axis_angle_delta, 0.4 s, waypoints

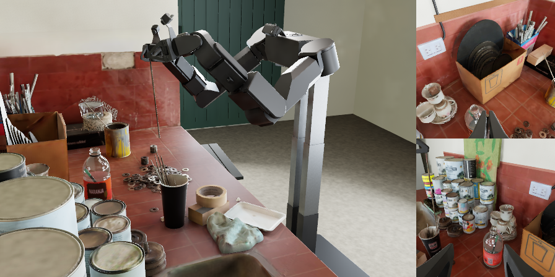R 683 -117 465, 66 75 -8, 75 -66 -2, 46. L 758 202 531, 73 -61 -30, -64 -76 -3, 2. Base. Camera 1150 1646 792, -35 -87 -34, -93 38 0

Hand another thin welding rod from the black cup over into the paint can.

right position: -4.3 8.7 1.6; rotation: 0.26 -0.32 0.91 10.4; gripper: 4.6
left position: -5.8 -9.4 -0.5; rotation: -0.30 -0.09 -0.95 16.2; gripper: 0.0
base: 0.0 0.0 0.0
